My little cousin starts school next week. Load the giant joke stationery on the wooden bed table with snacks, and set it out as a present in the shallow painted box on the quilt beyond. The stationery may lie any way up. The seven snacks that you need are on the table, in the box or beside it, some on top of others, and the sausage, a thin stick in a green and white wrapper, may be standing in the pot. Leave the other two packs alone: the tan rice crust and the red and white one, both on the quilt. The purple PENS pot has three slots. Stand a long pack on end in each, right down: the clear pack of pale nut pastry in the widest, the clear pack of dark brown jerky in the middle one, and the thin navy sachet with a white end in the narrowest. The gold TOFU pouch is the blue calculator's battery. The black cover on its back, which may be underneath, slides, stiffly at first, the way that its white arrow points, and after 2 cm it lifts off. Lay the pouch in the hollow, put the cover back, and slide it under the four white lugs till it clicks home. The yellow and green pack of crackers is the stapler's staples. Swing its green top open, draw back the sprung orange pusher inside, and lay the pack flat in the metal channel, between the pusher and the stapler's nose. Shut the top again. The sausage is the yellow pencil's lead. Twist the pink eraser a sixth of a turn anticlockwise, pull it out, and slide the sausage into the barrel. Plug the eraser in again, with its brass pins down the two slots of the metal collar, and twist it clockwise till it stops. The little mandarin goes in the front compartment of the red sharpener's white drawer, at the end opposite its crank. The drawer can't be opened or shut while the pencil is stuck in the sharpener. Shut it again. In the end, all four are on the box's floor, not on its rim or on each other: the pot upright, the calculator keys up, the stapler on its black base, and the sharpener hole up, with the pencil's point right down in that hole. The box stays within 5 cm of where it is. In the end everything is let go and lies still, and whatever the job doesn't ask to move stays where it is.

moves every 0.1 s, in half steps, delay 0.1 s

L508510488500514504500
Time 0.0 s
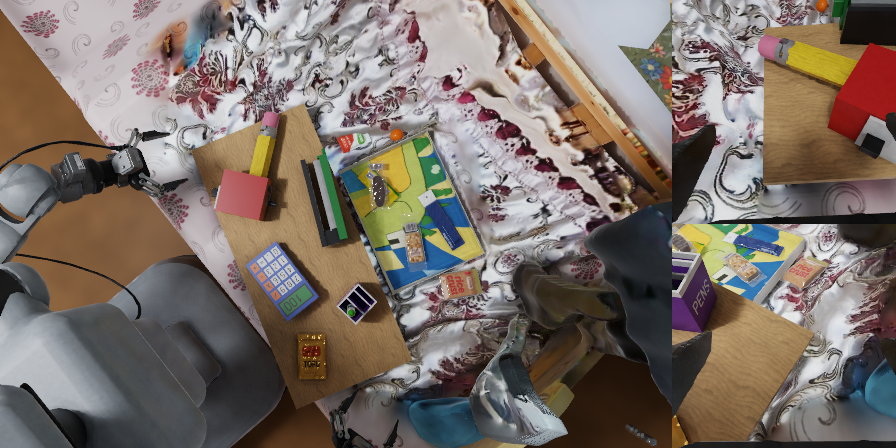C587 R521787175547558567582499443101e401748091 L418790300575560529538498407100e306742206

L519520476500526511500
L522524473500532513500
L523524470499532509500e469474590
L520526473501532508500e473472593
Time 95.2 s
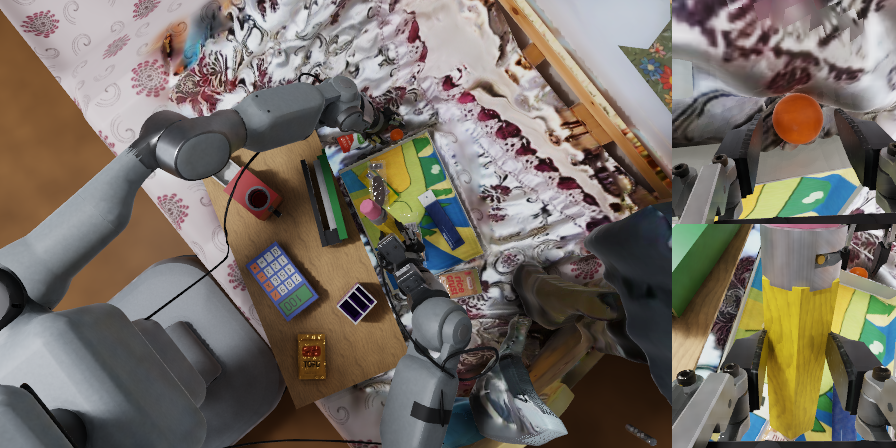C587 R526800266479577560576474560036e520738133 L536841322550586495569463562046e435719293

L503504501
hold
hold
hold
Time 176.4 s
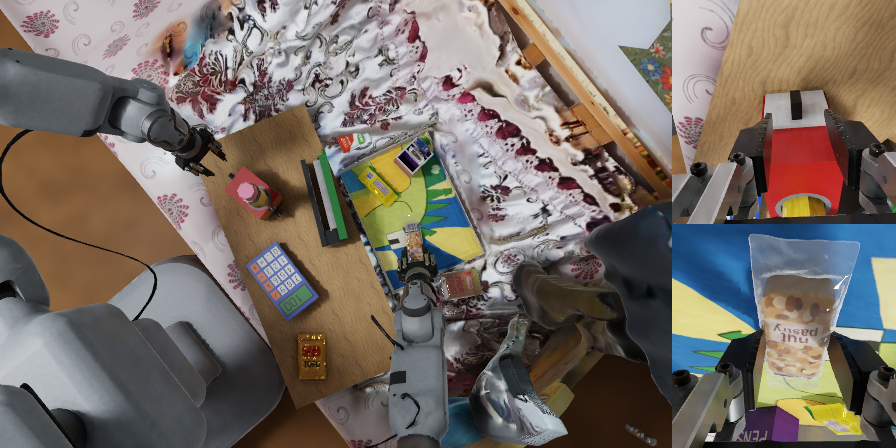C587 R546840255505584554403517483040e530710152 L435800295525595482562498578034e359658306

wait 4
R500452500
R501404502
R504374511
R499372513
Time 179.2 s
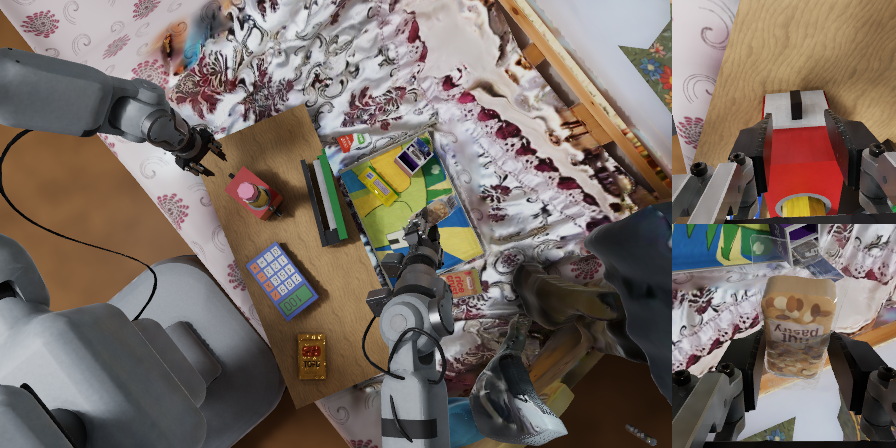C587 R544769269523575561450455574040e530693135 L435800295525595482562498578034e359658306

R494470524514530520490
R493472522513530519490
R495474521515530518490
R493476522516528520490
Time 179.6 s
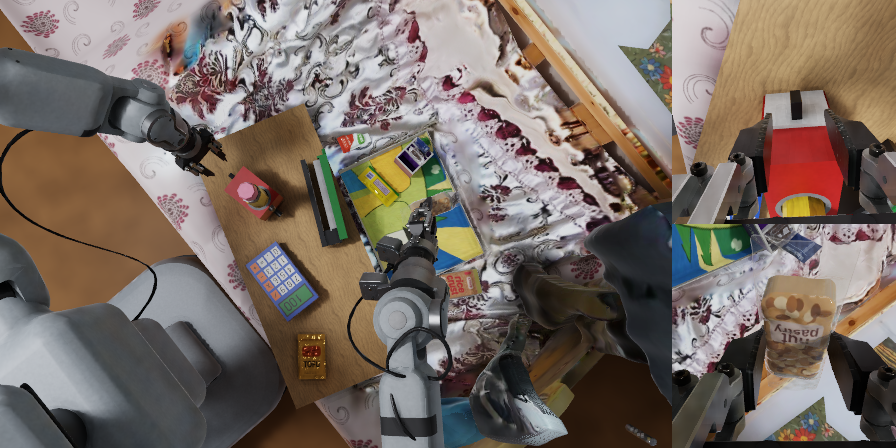C587 R544763273527573563476442578040e530696137 L435800295525595482562498578034e359658306

R493480522514528520490
R496478523516530520490
R496480523516530520490
R494484524516528520490e501534515
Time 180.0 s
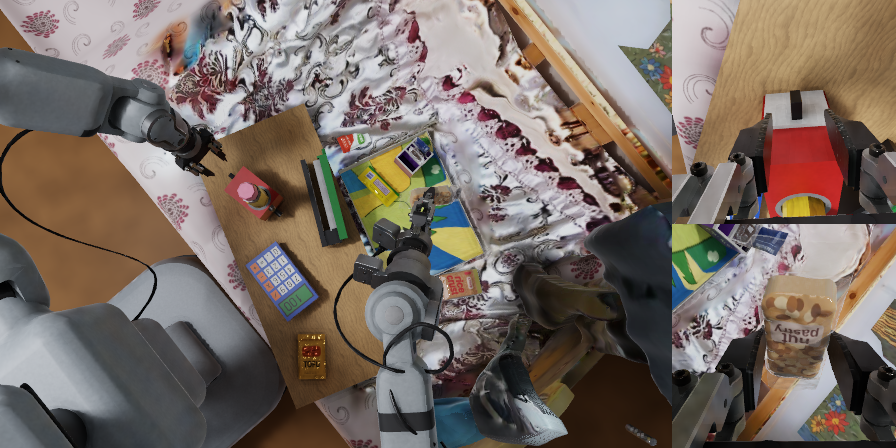C587 R543758278531570564503432573040e531699139 L435800295525595482562498578034e359658306

R494486524516526520490e499540515
R493490522517528522490
R496490523518528521490
R494492524518526521490
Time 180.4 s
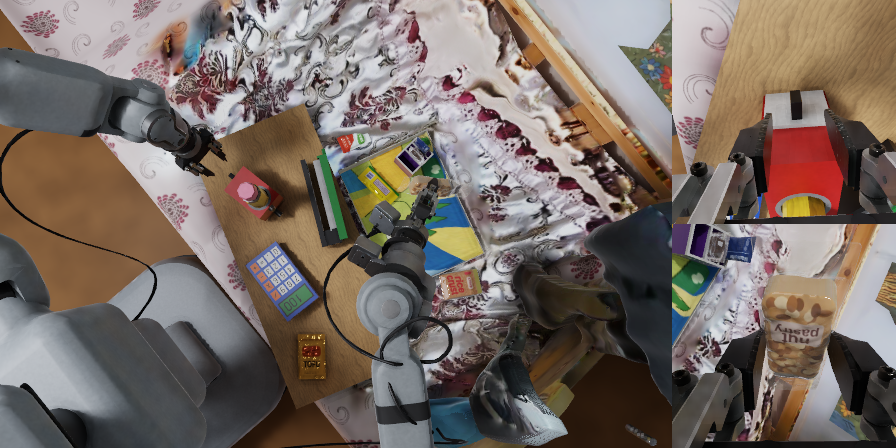C587 R543755282535567565528426561040e531706142 L435800295525595482562498578034e359658306

R495494521518528521490
R498496522519518523490
R498498511510518511490e417748565
R502500510508526510490e370808603
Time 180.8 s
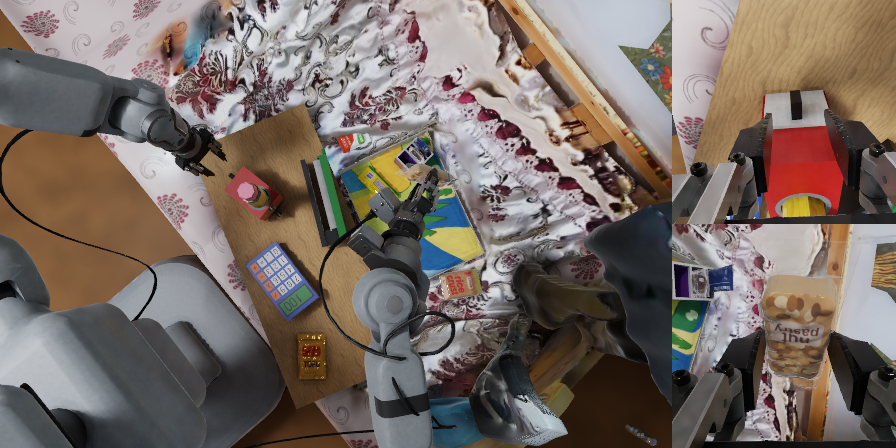C587 R541754287535564569545424547040e528717147 L435800295525595482562498578034e359658306

R502508506518538525490e329808621
R524524489525550538490e306766614
R530538483526554546490e302706605
R517544489525546544490e323636591
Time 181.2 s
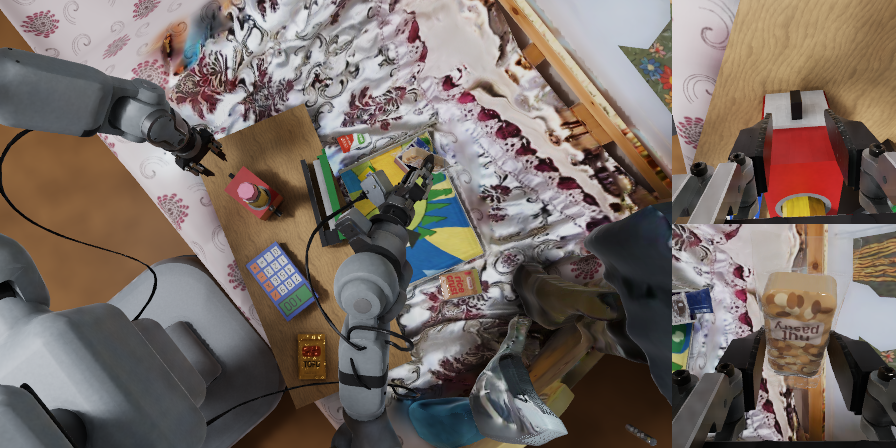C587 R540751292541559569557424531040e508755164 L435800295525595482562498578034e359658306

R501530508523532532490
R499516513522526524490
R499520513524516523490
R501518504514506514490
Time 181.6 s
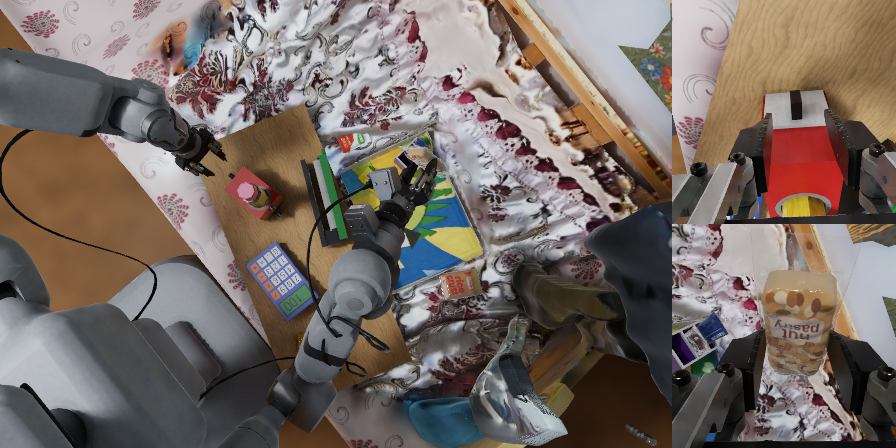C587 R540756294544557570577436504040e479773180 L435800295525595482562498578034e359658306

R509512495
hold
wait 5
R498510507516500496490
R495518515531500493490
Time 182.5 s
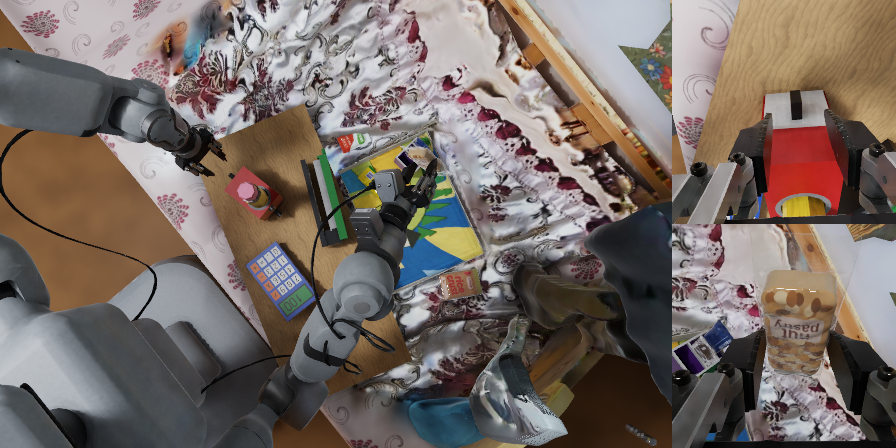C587 R541757295543553573579439498040e474775179 L435800295525595482562498578034e359658306

R483546506533500496490
R482548502533500498490
R476554498534500500490e435530428
R471564496534502505490e438524431
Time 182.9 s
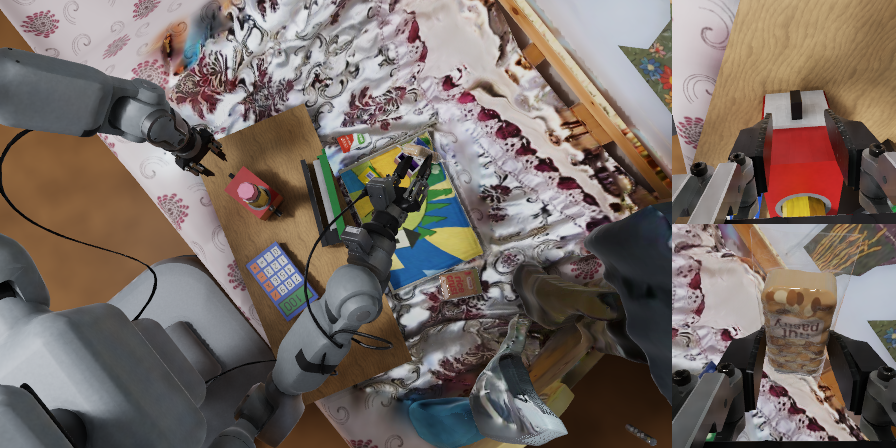C587 R539761298545530584576438481040e461782168 L435800295525595482562498578034e359658306

R465578492528504513490
R460582489524506519490
R472556493514504514490e480506458
R473558495509506518490e486502469
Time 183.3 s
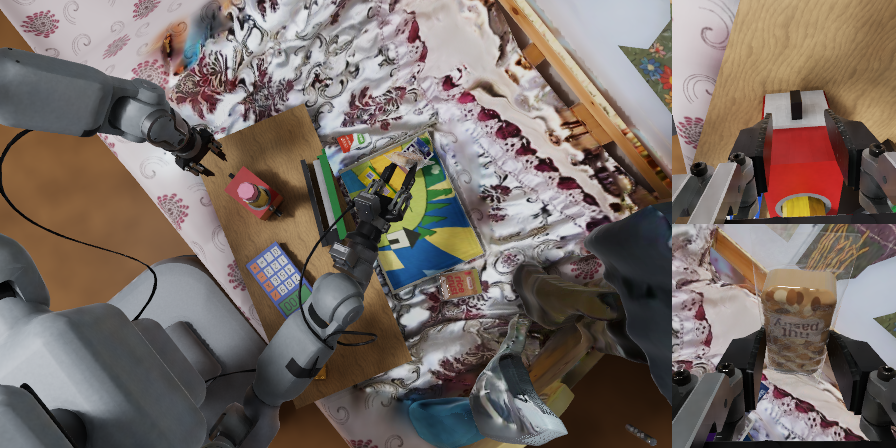C587 R533773296546515587580451466040e449785158 L435800295525595482562498578034e359658306

R474558493512510526490
R473572497506512534490
R485562499502514533490e501500491
R499544509500516530490e522500502
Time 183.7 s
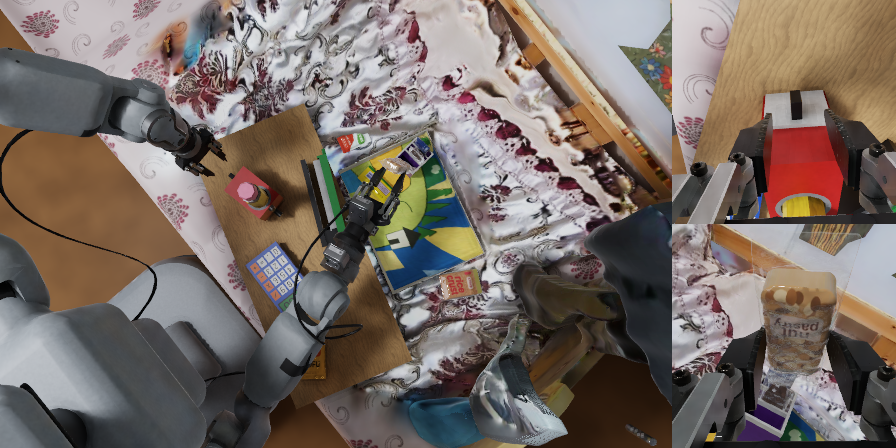C587 R529784295551519584585470456040e445786155 L435800295525595482562498578034e359658306

R507538514496516529490
R518526521495516527490
R522516526496514525490e550492533
R518510521495508517490e548492525
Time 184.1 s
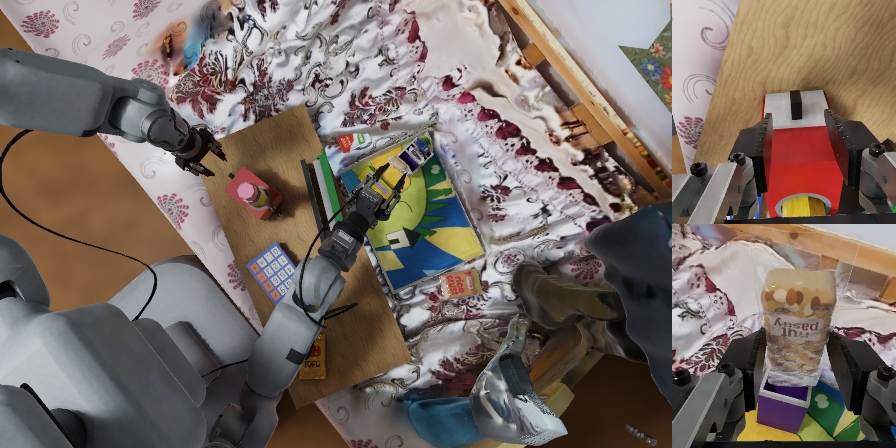C587 R532792297555533576583489445040e450785159 L435800295525595482562498578034e359658306

R517506517495506510490
R517506513497506510490
R514504514498506507490e532492516
R514502510498506505490e535492508
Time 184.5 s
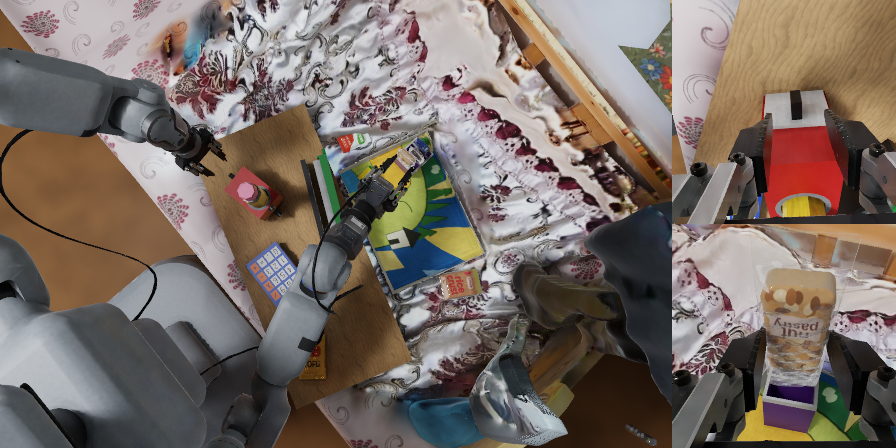C587 R536794301556540573580495440040e456784164 L435800295525595482562498578034e359658306

R508504510496502506490
R509502507498502505490
R511502507500504504490
R511504507498504505490e536492504
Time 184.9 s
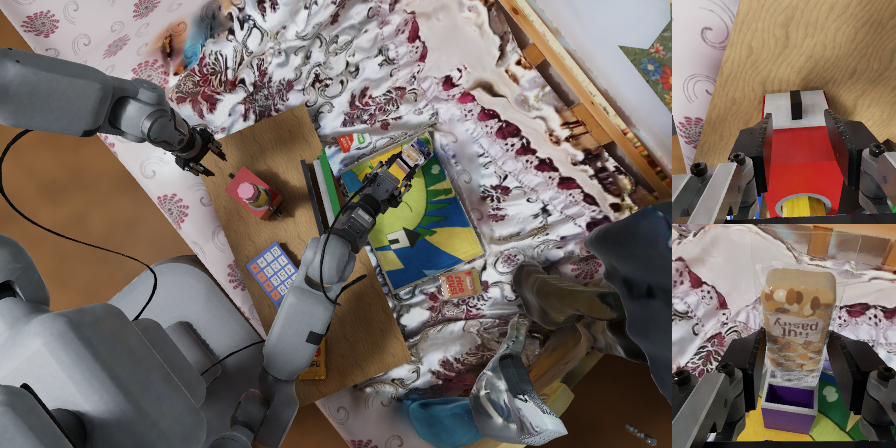C587 R538794302556543570579498438040e461783166 L435800295525595482562498578034e359658306

R507502506e545490494
R505498502
hold
hold
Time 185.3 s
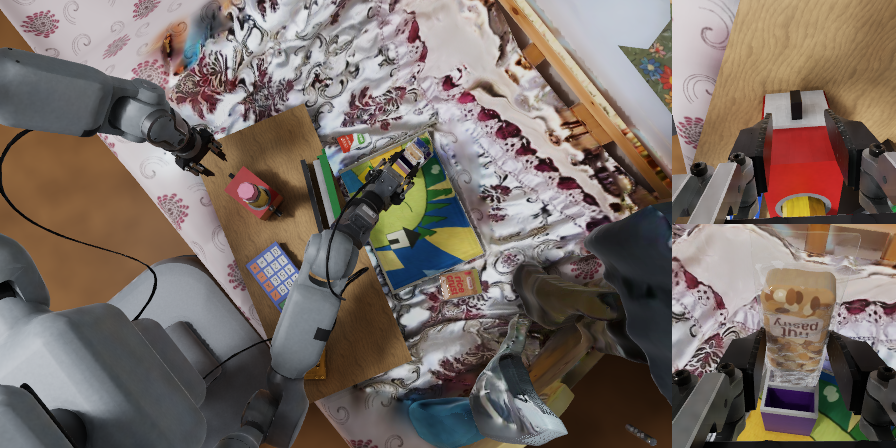C587 R539795303556545569578499437040e466782167 L435800295525595482562498578034e359658306

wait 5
R498518501
R499538503502498499490
R497550499e526496478
R500554496e533494479
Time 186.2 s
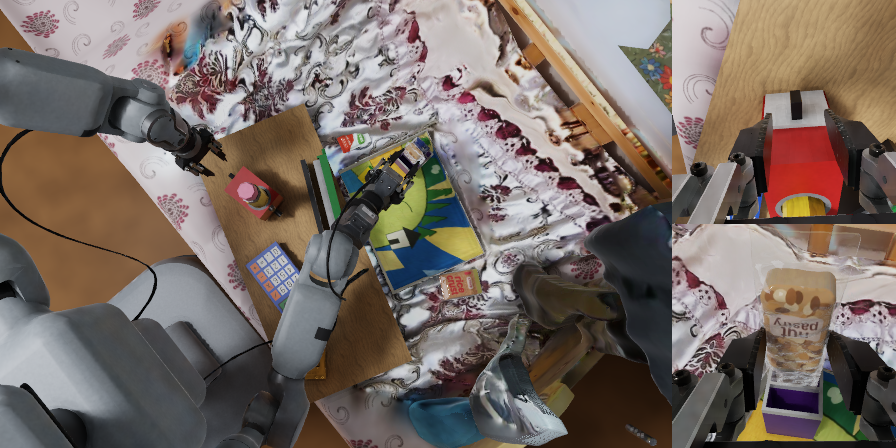C587 R539799304556544570578499438039e466782165 L435800295525595482562498578034e359658306

R503542501
R501538502
R502540499e526492490
R502536499e536490489
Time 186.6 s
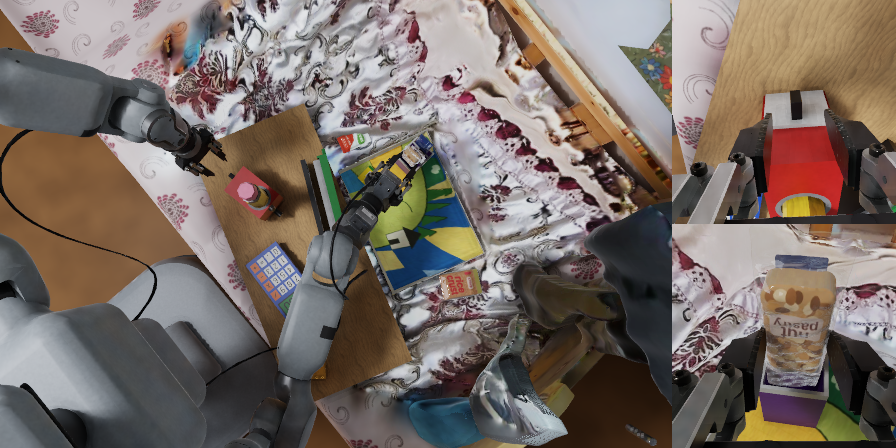C587 R539807304556544570578500438039e470781163 L435800295525595482562498578034e359658306

R504526500
R499512503
R500510500
R501510502e530488495
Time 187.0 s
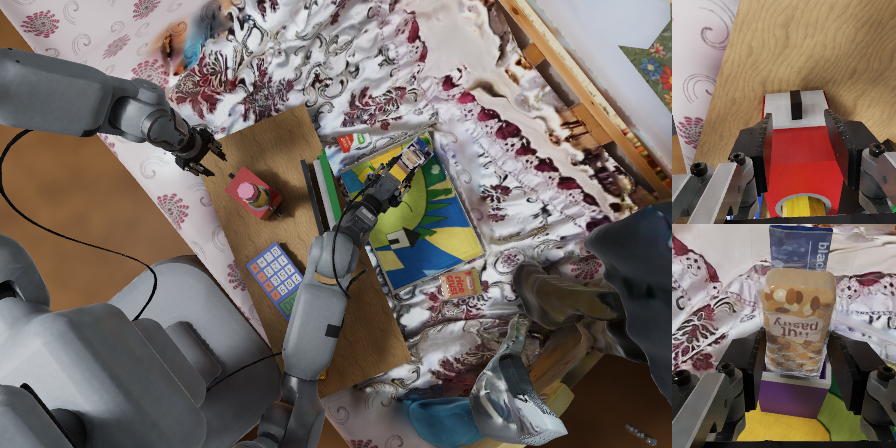C587 R539812304556545570578499438039e475779162 L435800295525595482562498578034e359658306

R501514502e536486493
R503510501
R499512503
R500512500
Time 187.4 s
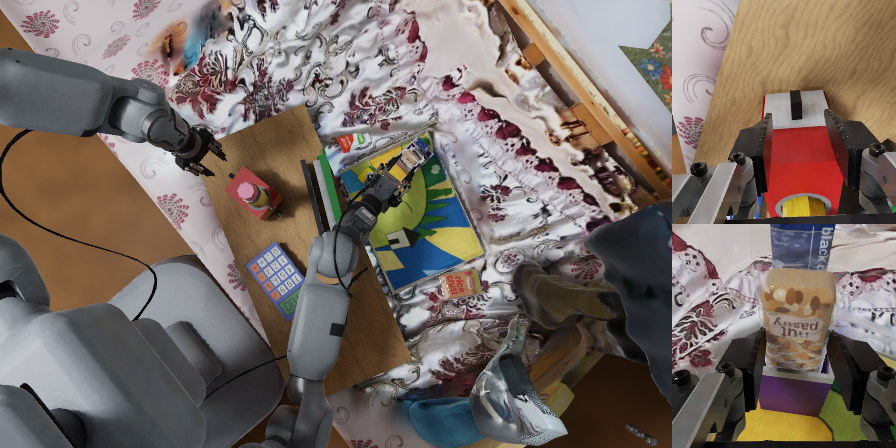C587 R539815304556544570578499438039e479778161 L435800295525595482562498578034e359658306

R500508500e516492498
Re516492498
hold
hold
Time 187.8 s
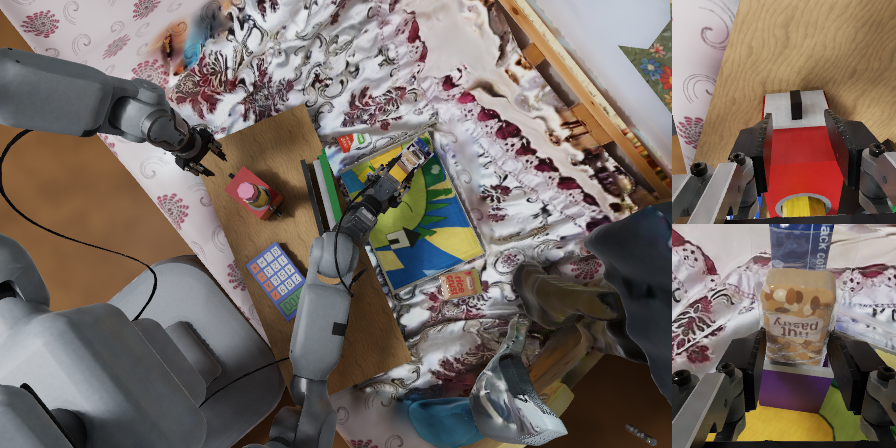C587 R539816304556545570578499438039e481777161 L435800295525595482562498578034e359658306

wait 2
R500498500500500500516
R500498500500500500516
R500498500500500500513
R500498500500500500505e508496499
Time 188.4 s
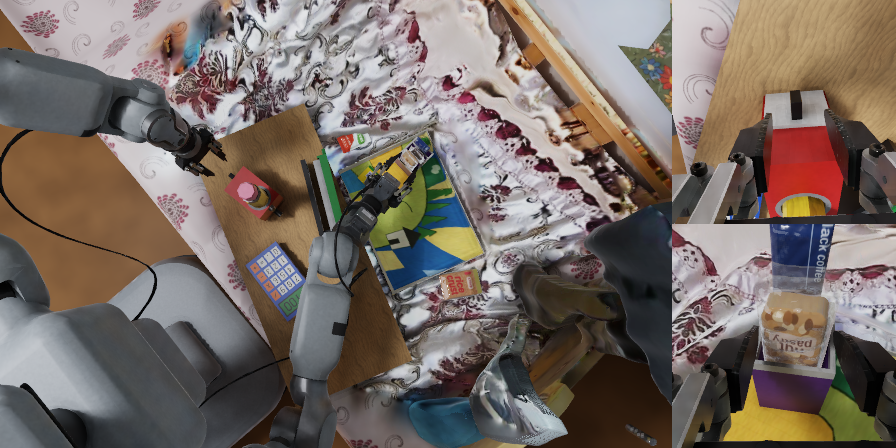C587 R540816304556544570578499438052e481777161 L435800295525595482562498578034e359658306

Re508496499
hold
hold
hold
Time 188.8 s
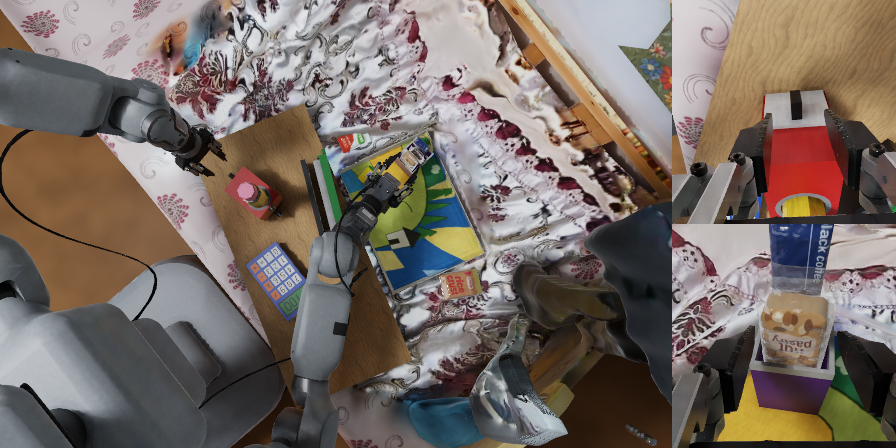C587 R540816304556545570578499438054e482777160 L435800295525595482562498578034e359658306

hold
R482486481500500500530
R466474459500498500530
R459474460501498502521
R458462462492486503506
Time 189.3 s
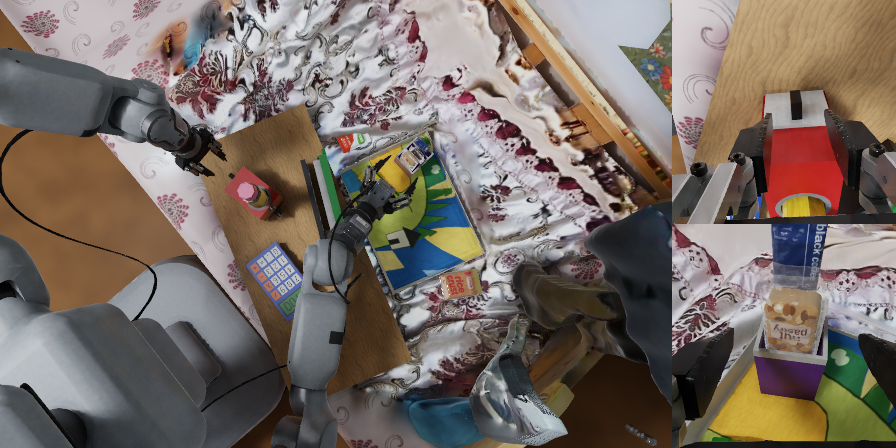C587 R536812299556545570579498438081e482777155 L435800295525595482562498578034e359658306

R452444462485474506500e553472442
R455432459484468504500e571458438
R448430464485466501500
R448446462488468502500
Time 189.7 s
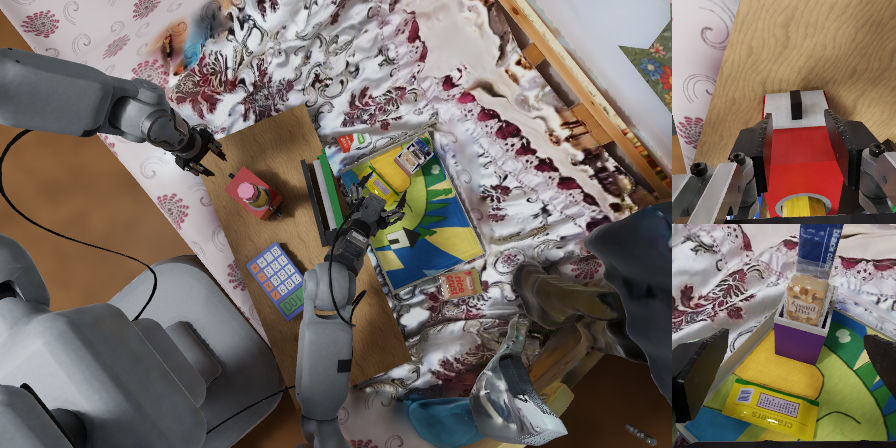C587 R526804290541555573589495454084e491772143 L435800295525595482562498578034e359658306

R448454462490468502500e567442450
R467470469492478501500e563442464
R464476471493476498500
R446482462490470502500
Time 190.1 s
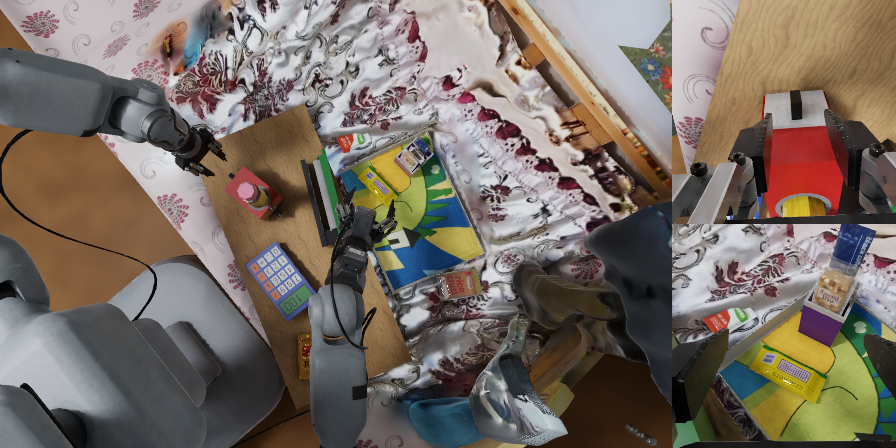C587 R517797282525561575596494473084e503761134 L435800295525595482562498578034e359658306

R465484468492478501500e557428470
R466486470494476500500e545432473
R449496459492468503500
R469498469494478500500
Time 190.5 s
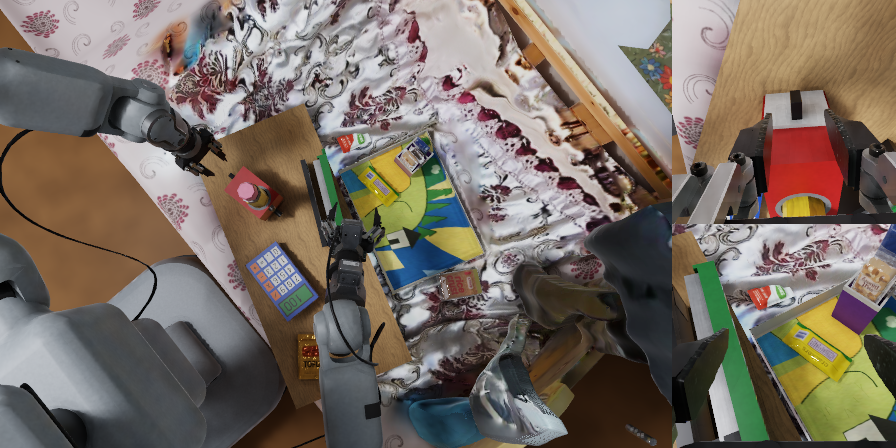C587 R507795275508566575600496493084e512748128 L435800295525595482562498578034e359658306

R474502476496482500500
R465508475494478502500e529444487
R473510474494478502500e533438490
R487504483496486500500
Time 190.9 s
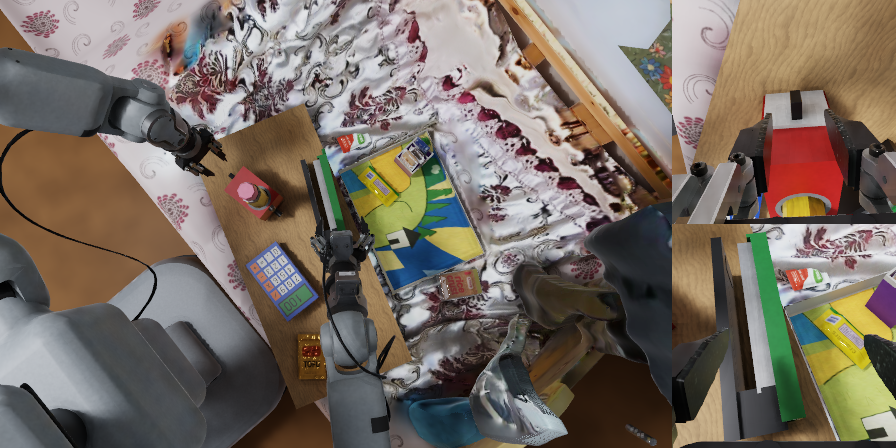C587 R500795269495569573600497509084e517739124 L435800295525595482562498578034e359658306

R493508486498490501500
R487512488499488503500
R493514488496490501500e516464503
R495510491498492501500e519462506
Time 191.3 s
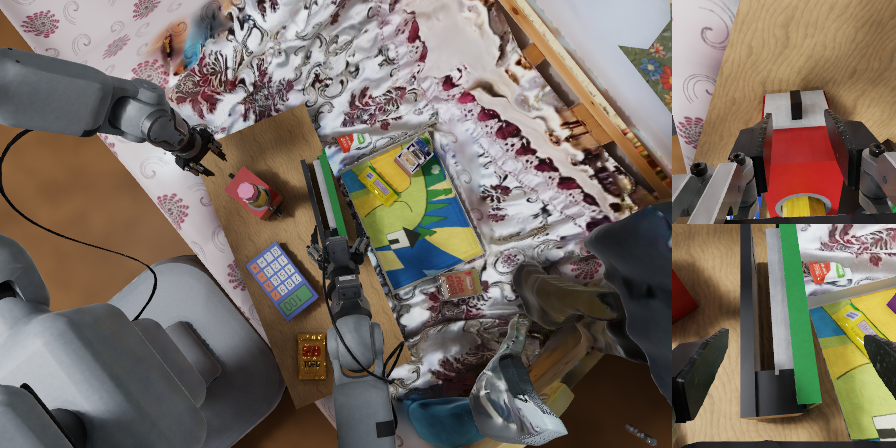C587 R497797266488570571598499518084e519734123 L435800295525595482562498578034e359658306

R497508491497492499500
R495510491497492499500
R495508493498492501500
R495508491498492501500e510478503
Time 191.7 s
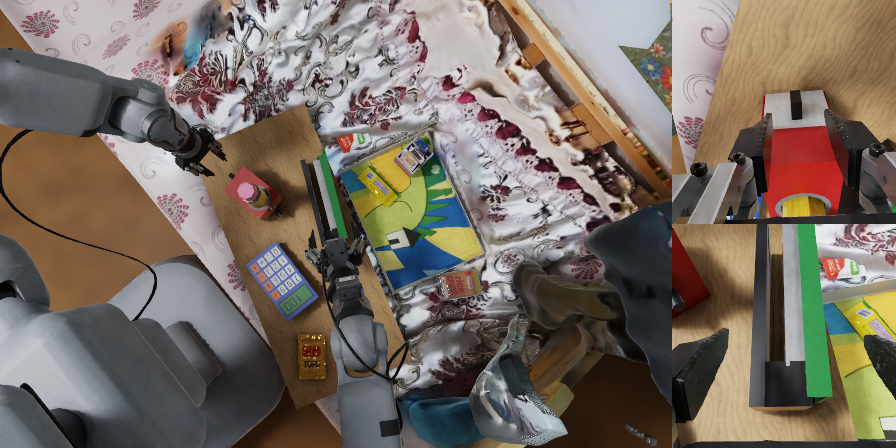C587 R495798265483570569597499524084e521729123 L435800295525595482562498578034e359658306

R500506494e510474505
R503504497
R504502499
hold
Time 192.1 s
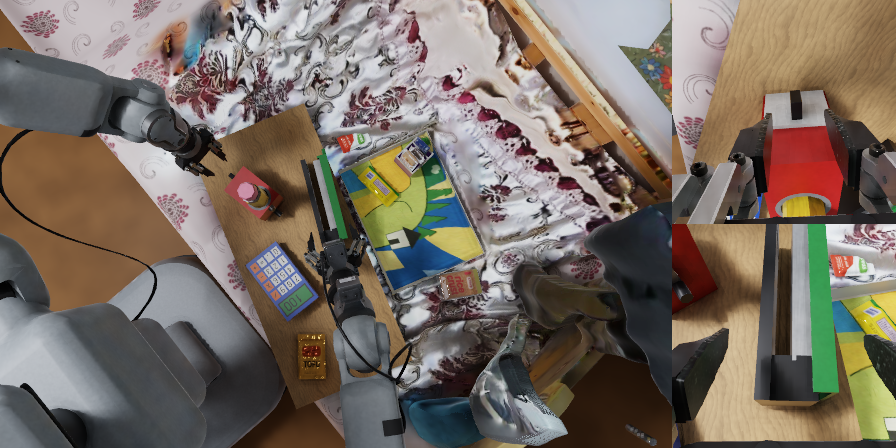C587 R494799264481571568596500527084e523726124 L435800295525595482562498578034e359658306

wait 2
R497520520
R494534536
R490532529
R493528522
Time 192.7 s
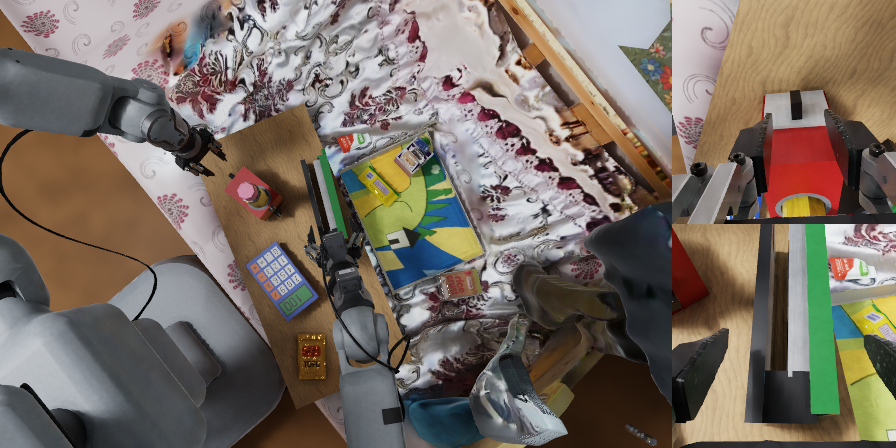C587 R494802268481571568596499527084e523728129 L435800295525595482562498578034e359658306

R493526522e507502531
R491526521e508498533
R498516511
R498510511
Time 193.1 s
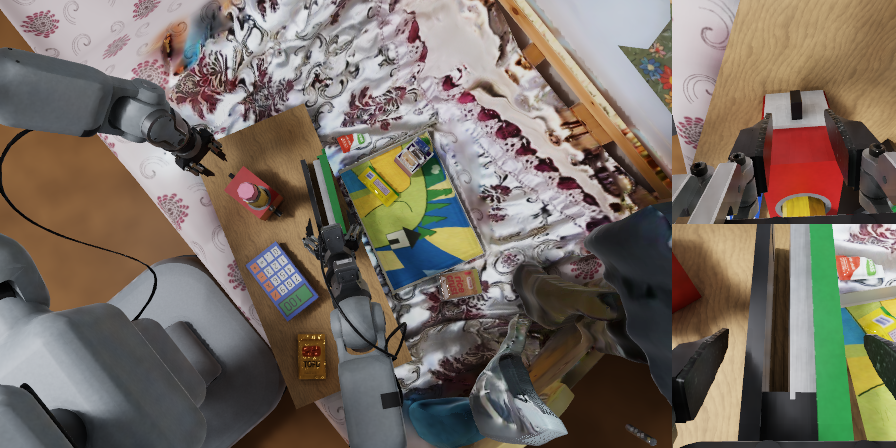C587 R493807272481571568596500527084e524729134 L435800295525595482562498578034e359658306

R496510512
R494510513
R495512510e507492519
R493514509e508488521
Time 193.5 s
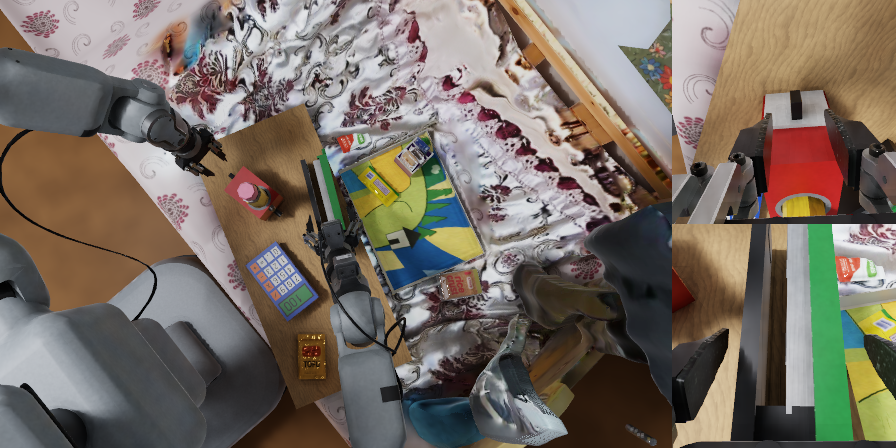C587 R493809274481571568596500527084e524730136 L435800295525595482562498578034e359658306

R497512510
R497510510
R496504508
R497502503
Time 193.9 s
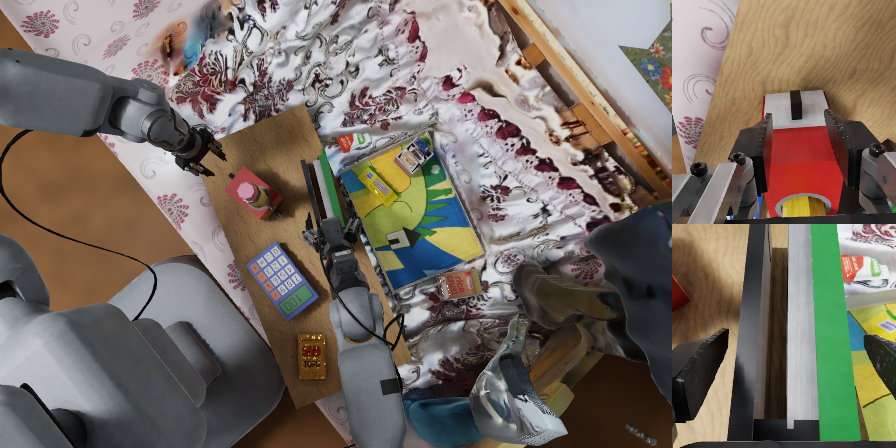C587 R492811276482571568596499527084e525729139 L435800295525595482562498578034e359658306

R496502501
R496502501
R496502501
R496502501
R496500501
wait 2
R498502501499502498460
R498502501499502498460
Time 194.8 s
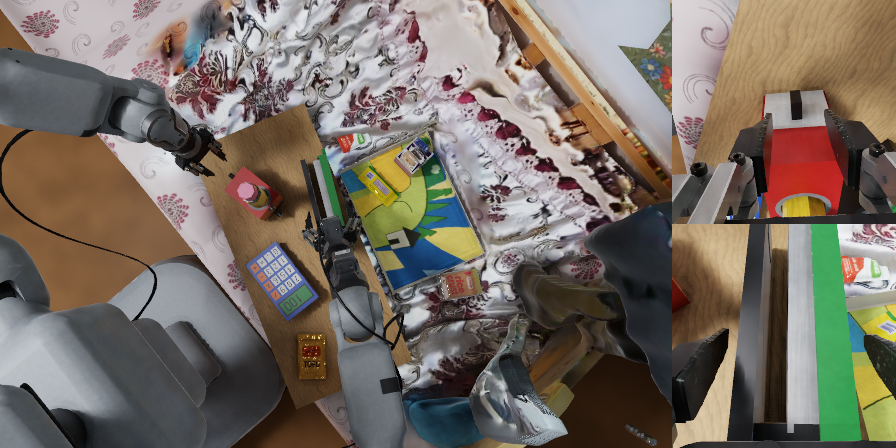C587 R493811276482571568596499526079e525729139 L435800295525595482562498578034e359658306

R493500498501498502460
R500498500500500500460
R500498500500500500460
R500498500500500500460
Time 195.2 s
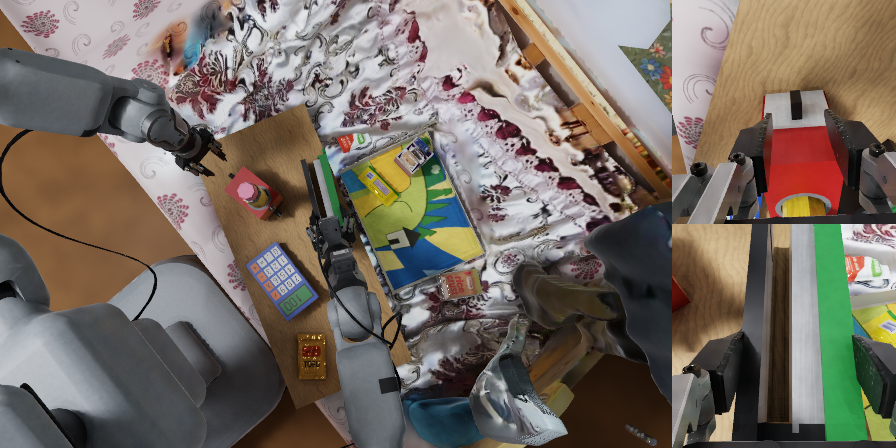C587 R492811276482571568596499526060e525729139 L435800295525595482562498578034e359658306

hold
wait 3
R500456500503498497490
R500414500507496491490
R502414510518490480490
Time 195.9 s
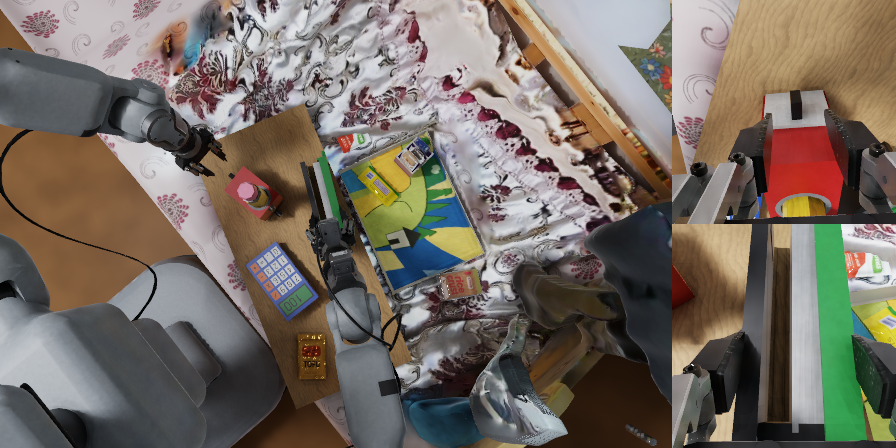C587 R492809274483572567596498527060e525728138 L435800295525595482562498578034e359658306

R498436518526486471490
R495470504523486470490
R492478501521486471490
R493478505523488470490
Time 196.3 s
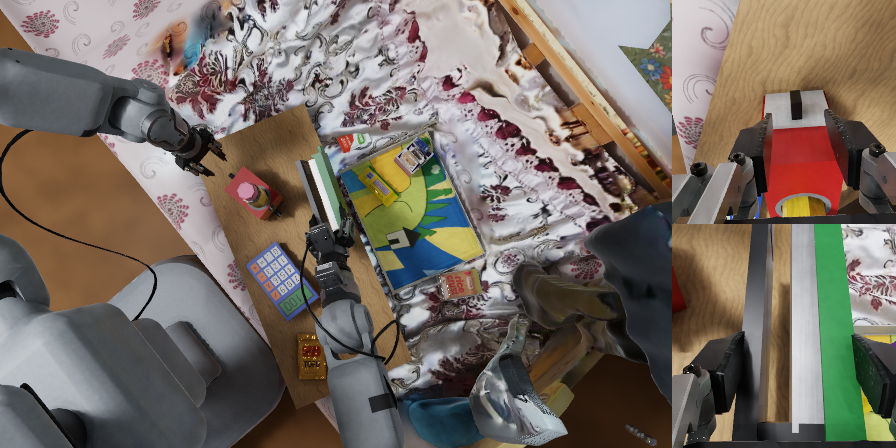C587 R493799275491565576590474534060e526724134 L435800295525595482562498578034e359658306

R491482503522488468490
R490488502521488469490
R492490501519490470490
R494492502518490468490
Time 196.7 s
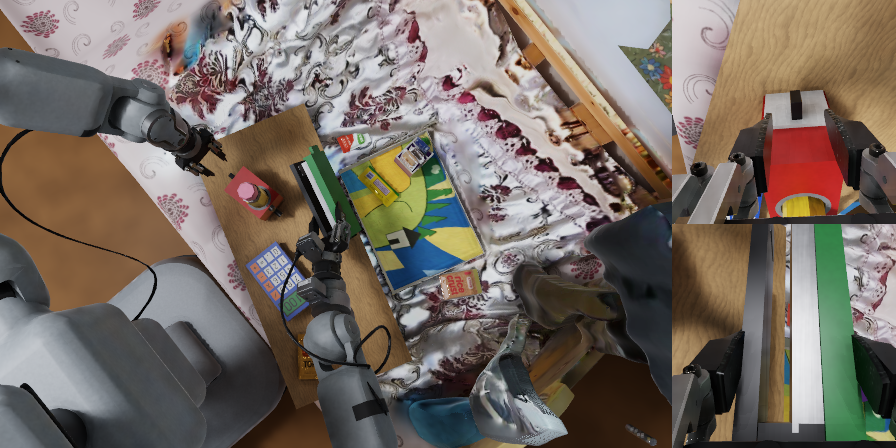C587 R493798275499555584578448535060e525725132 L435800295525595482562498578034e359658306

R492494503517490466490e492520495
R492498503517492466490e490528497
R492500503518494468490
R493504505517496466490
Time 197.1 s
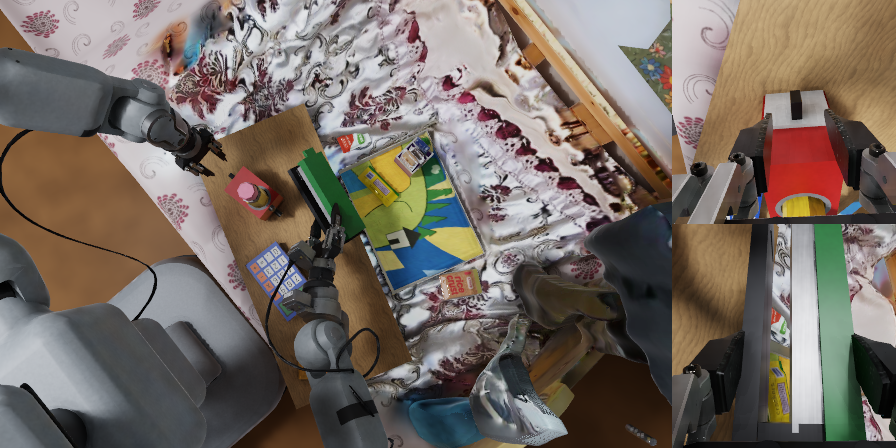C587 R493799274506545589559426533060e524728131 L435800295525595482562498578034e359658306

R495510504517496464490
R493520505513496472490
R495526504508498482490
R497522503506498487490
